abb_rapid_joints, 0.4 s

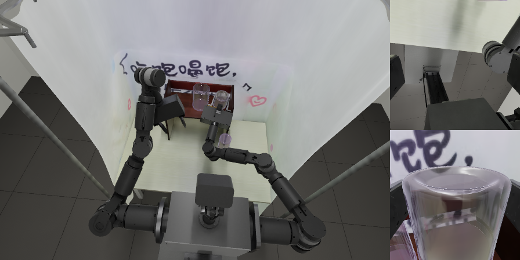R joints -14 115 153 44 -1 -84 -59, 647 -42 401, 98 -18 9, -17 -98 -12, 72. L joints -42 111 10 17 -133 133 -39, 388 174 479, -6 -35 -93, 24 -91 33, 85. Camera -183 49 1310, 56 3 -83, 9 -100 2
T_ROB_R: MoveAbsJ [-13.5,115.0,152.8,44.2,-1.5,-83.9,-58.7], vmax, fine, tool0;
T_ROB_R: g_MoveTo 72.0;
T_ROB_L: MoveAbsJ [-42.0,110.8,10.1,17.3,-132.5,132.6,-38.9], vmax, fine, tool0;
T_ROB_L: g_MoveTo 85.5;

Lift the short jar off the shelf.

T_ROB_R: MoveAbsJ [-15.1,115.0,156.2,58.6,-0.7,-96.1,-31.9], vmax, fine, tool0;
T_ROB_R: g_MoveTo 68.2;
T_ROB_L: g_MoveTo 85.9;
